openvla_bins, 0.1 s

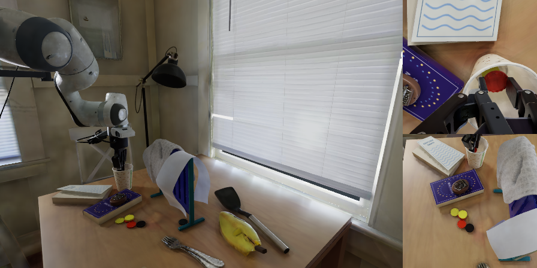R -363 167 961, -3 98 22, -6 -22 97, 30. Camera 481, -1 -97 -24

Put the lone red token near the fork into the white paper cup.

128 129 128 129 128 128 1
